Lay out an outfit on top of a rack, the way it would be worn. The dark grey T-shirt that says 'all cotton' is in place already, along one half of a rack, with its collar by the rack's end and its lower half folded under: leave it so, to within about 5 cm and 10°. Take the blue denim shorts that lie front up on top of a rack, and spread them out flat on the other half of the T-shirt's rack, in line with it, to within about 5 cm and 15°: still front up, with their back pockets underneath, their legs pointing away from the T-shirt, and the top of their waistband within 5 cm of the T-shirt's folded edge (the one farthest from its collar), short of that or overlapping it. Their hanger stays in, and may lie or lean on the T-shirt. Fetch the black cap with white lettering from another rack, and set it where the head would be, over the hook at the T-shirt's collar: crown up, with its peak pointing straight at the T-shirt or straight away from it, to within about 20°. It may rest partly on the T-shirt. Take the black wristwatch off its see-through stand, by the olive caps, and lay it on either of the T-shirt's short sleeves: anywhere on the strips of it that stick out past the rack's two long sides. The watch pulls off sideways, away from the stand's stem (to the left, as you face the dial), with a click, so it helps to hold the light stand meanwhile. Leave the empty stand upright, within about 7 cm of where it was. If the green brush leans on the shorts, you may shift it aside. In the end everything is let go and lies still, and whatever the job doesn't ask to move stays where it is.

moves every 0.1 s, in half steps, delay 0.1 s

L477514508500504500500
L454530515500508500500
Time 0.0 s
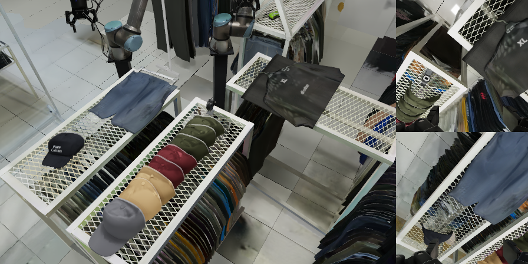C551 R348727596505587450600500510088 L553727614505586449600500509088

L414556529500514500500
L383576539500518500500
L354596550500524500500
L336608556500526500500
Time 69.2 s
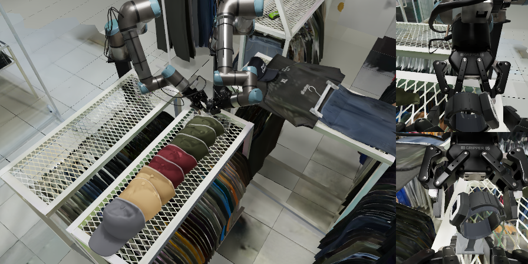C551 R505826555570562465455500411032 L503818555427557537545499589072

R503506499500500500469 L497494501498500499460
R502506501500500500483 L498494499499500502460
R502504501501500498486 L498494499499500502460
R502504501502500501486 L498494499499500502460
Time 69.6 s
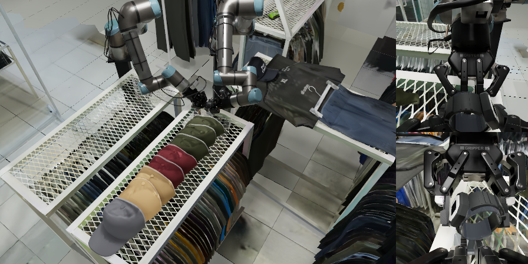C551 R505827555570562465455500411014 L503818555427558537545500589066

R501504503502500501486 L498494499
R499504502 L498494499
R499504502 L498496499
R499504502 L498496499
R499504502 L499496497
R498506503
R498506503
R498506503
R498506503
R498506503 L511500493
R498506503 L524500486
R498506503 L542500478
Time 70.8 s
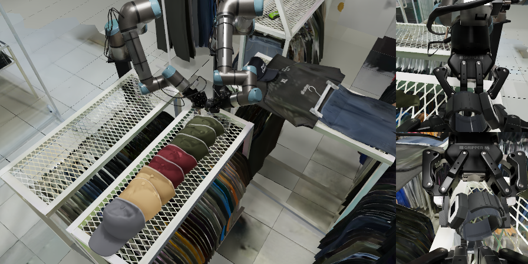C551 R506826554571561464455499411014 L504817555427557536545500590066

R497508505 L558504471
R497510505 L582500462
R500500500500500500490 L500500500
L500500500
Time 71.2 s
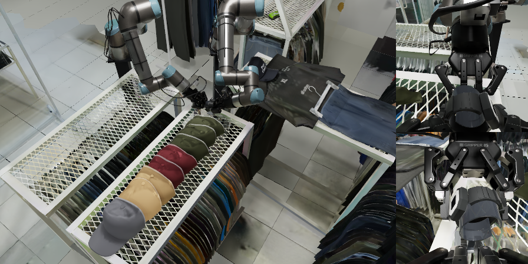C551 R506826554570561464455499411014 L508816552426557536544501590066

L476506514
L461512524
L465510521
R503494499 L472510516
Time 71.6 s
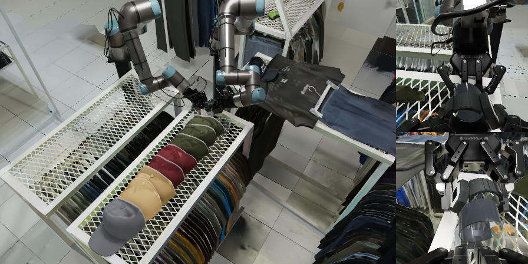C551 R505827554570562464455500411014 L505816553426558535544501590066

R503494502 L481512512
R503494502 L491512508
R505492503 L494512506
R505492503 L495510504
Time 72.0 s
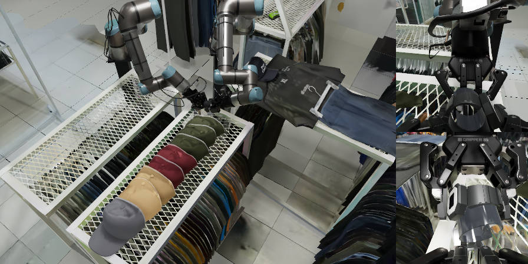C551 R505827554570562464455499411014 L504816554426557536544501590066

R505494503 L496510502
R505494503 L498508503
R505494503 L499508502
R505494503 L502506501
R505494503 L504504500
R505494503 L507504500
R504494505 L507504500
R504496505 L510504499
R503498506 L510506499
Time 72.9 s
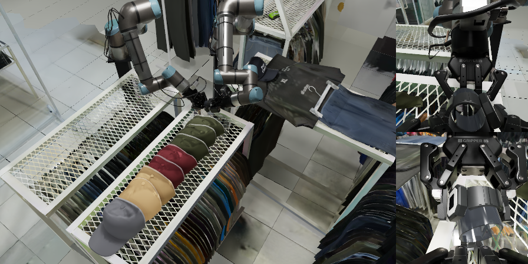C551 R505826553570561464455499411014 L504815554426557536544501590066

R502498504 L507506500
R502498504 L506508501
R502498504 L505510503
R502498504 L505510503
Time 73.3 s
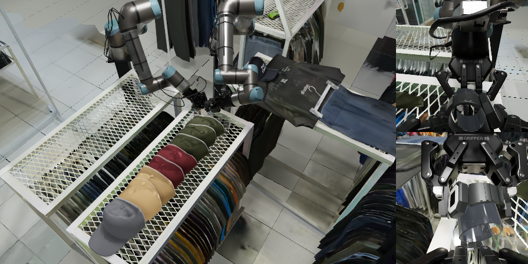C551 R505826554570561464455499411014 L504815553426557536544501590066

R502498504 L505512503
R502498504 L505512503
R502498504 L505512503
R502498504 L505512503
R502498504 L503512502
R502498504 L503512502
R502498504 L503512502
R502498504 L503512502
R502498504 L508510502
R502498504 L512508500
R502498504 L515506497
R501498503 L518506497
L521506496
L523508497
L524508495
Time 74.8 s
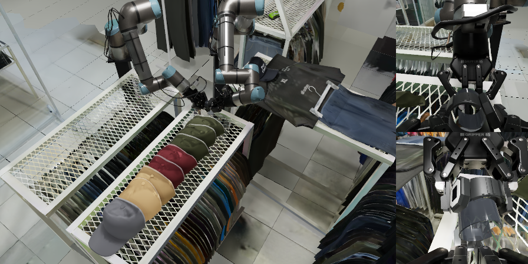C551 R506826554571561464455499411014 L506813552426557536544501590066

L525508496
L520510498
L515510502
L511512502
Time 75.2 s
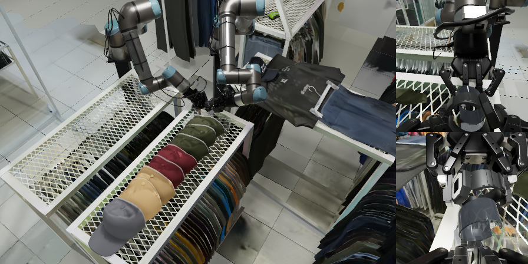C551 R506826554571561464455499410014 L508813551426557536544502590066

R499496497 L509514505
L507514504
L507514504
L507514504
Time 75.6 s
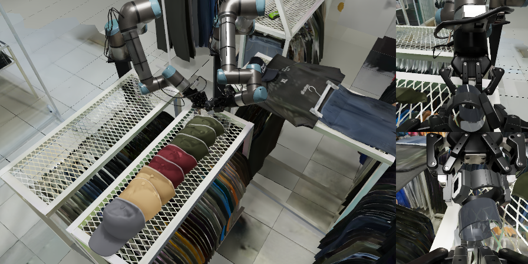C551 R506826554571561464455499411014 L508813551426557536544501590066

L505510503
L503506502
hold
hold
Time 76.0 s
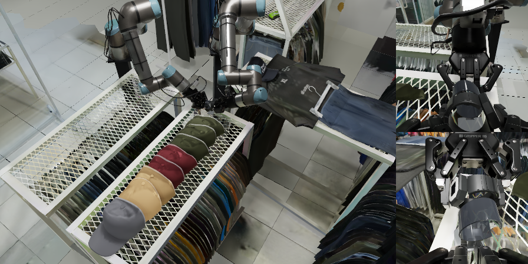C551 R506826554570561464455499411014 L509815552427557536545500590066

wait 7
L520496489
L545492477
L581474468499500497490
L610462461499500495490
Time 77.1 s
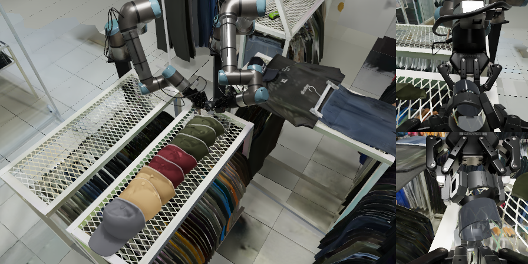C551 R506826554571561464455499411014 L513813550427558536544501590066

R501502503504500505490 L640436465495498488490
R501504503506500510490 L662416471494498483490
R499504502510500515490 L683416494490498473490
R501500503510500519490 L698422517488496468490
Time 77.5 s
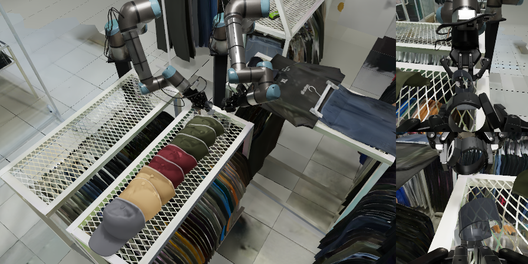C551 R505827554568565466455500411014 L532804546430563534544500590066

R501500503511500520490 L706436542484496463490
R501500503511500520490 L712452561483496461490
R501500503511500520490 L713466574483494458490
R498502503510500519490 L715474584482494455490
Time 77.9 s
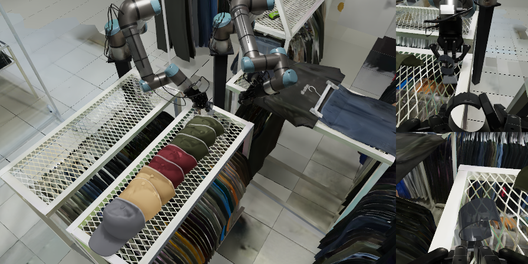C551 R505827554563571469455501411014 L553798551439574529543500590066

R499504502508500514490 L715478587482494455490
R499506502504500509490 L716480589482494455490
R499506502503500506490 L716484594482494455490
R499506502 L715486596484496456490
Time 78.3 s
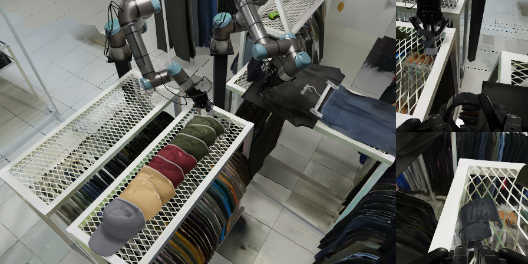C551 R505827554559575471455501411014 L582795562455587520540499592066

R501504503501500503523 L713490599484496456490
R501504503502500501523 L711494603484496459490
R500504504502500501523 L709498606484496459490
R500504504502500501523 L706502611483494461490
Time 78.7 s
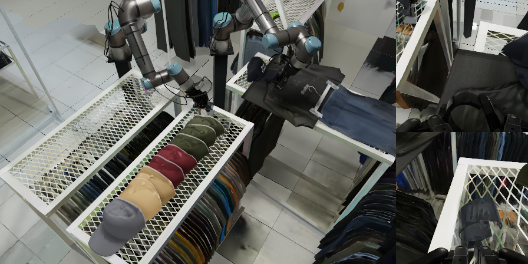C551 R505827554559575471455501411016 L604795572469594514538499592066

R501504503500500500521 L704508615485494462490
R501502503500500500506 L702512618485494462490
R483488509 L699518623486496464490
R467474518 L697522627486496464490
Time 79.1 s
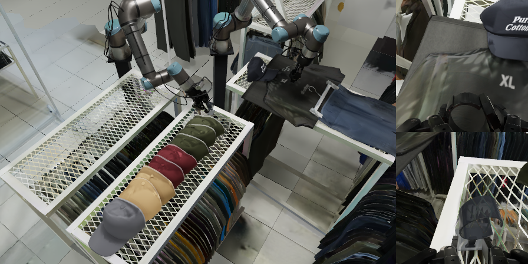C551 R505828555559576471455501411037 L632796587486599506536499593066

R449460524 L695524630488496465490
R438446527 L692528631487496467490
R429436531498500499509 L692528631487496467490
R426426533498500499509 L691530633488496468490
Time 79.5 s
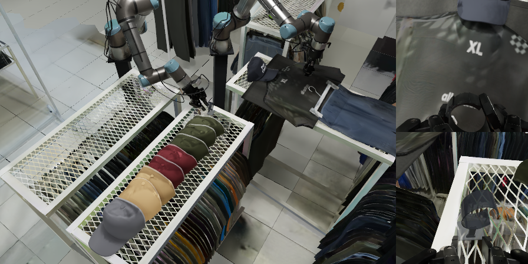C551 R499824558559576471455501411037 L652799601498600501535500594066

R419410537498500499534 L691530633488496468490
R415396539500500500534 L690534635488496468490
R419394537500500500540 L676554624491496472490
R426398533500500500540 L662570616492496474490
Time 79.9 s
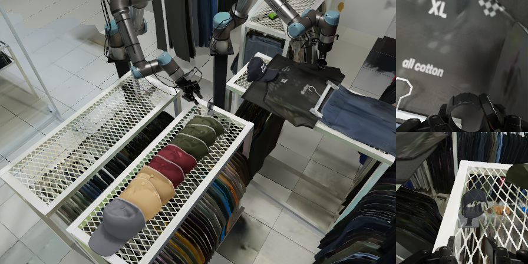C551 R490813562559575471455501411054 L675802616512599495533501594066

R445424524500500500534 L630590595494498483490
R463448516500500500520 L604604576497498489490
R479470509500500500512 L579614559499500495490
R489482503500500500505 L563618547
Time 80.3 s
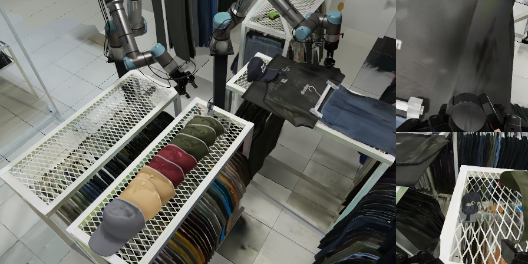C551 R484804566559576471455501411087 L692813627519598493532501595066

R495490501 L543604534
R497494498 L528590523
R498496499 L514564515
L507542508
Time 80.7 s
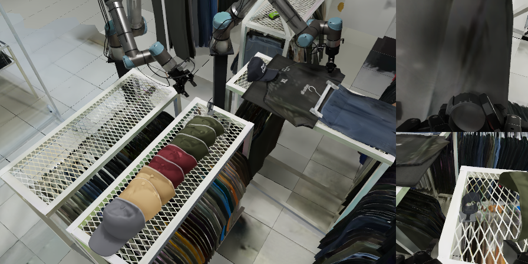C551 R483803566559576471455501411088 L696824630519598493533501595066

L503526506
L500516504
L500512504
L500510504
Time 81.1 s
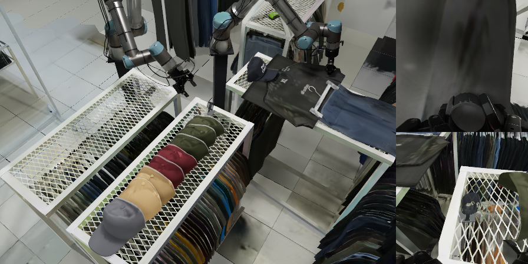C551 R483803566559576471455501411088 L696825630519598493533501595066

L500508504
L499504502
hold
hold
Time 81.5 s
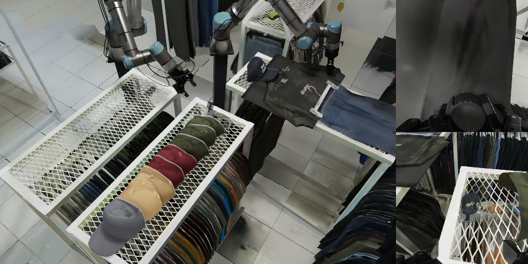C551 R483803566559576471455501411088 L696826631519598493533501595066

hold
hold
L500498500501500498522
L500496500500500500522
L500496500500500500522
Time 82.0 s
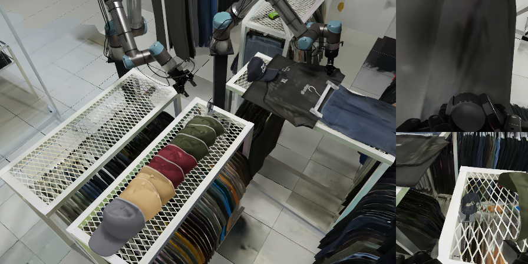C551 R483803566559576471455501411088 L696827631519598493532500595066

L501496498500500500522
L496472500500500500518
L493446500
L494410499
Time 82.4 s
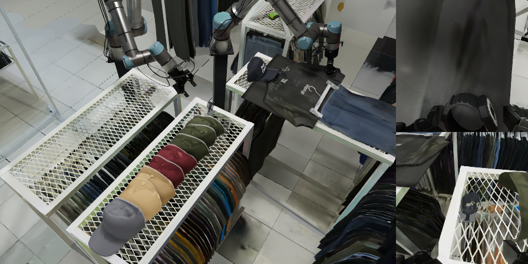C551 R483803566559576471455501411088 L695824631519598493532500595087

L494384499
L504356493
L512334486
L518340485
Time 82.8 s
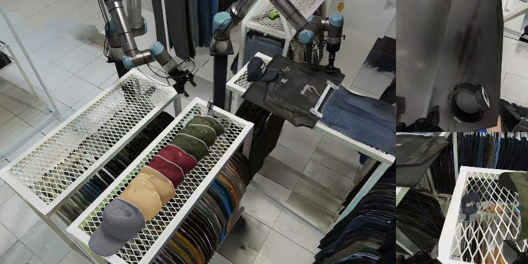C551 R483803566559576471455501411088 L695809630519598493532500595087

L519354483
L514394487
L509430492
L505460496
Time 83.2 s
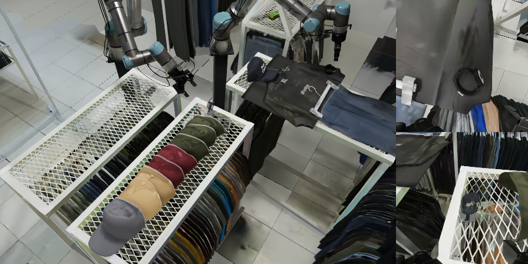C551 R483803566559576471455501411088 L697796629519598493532500595087

L504478498
L501490498
hold
hold
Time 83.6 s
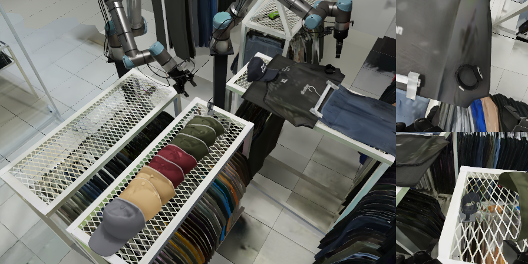C551 R483803566559576471455501411088 L698792629519598493532500595087

L499506502
L499508502
L499508502
L499506502
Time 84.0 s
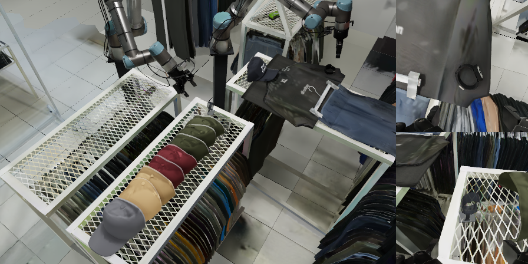C551 R483803566559576471455501411088 L698793629519598493532500595087

hold
hold
hold
hold
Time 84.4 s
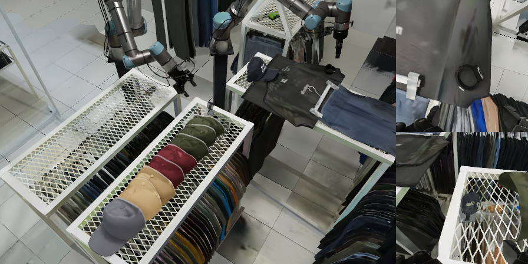C551 R483803566559576471455501411088 L697793629519598493532500595087

hold
hold
hold
hold
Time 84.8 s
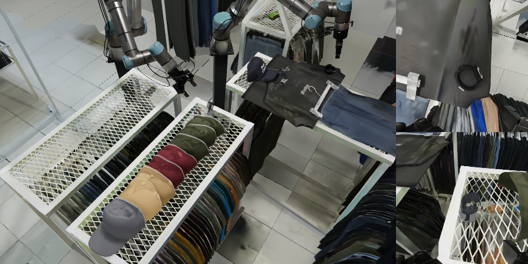C551 R483803566559576471455501411088 L697793629519598493532500595087

hold
hold
hold
hold
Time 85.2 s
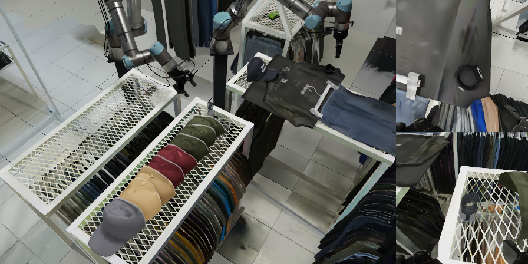C551 R483803566559576471455501411088 L697793629519598493532500595087

hold
hold
hold
hold
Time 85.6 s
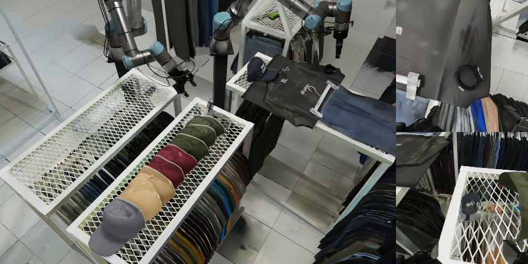C551 R483803566559576471455501411088 L697793629519598493532500595087

done
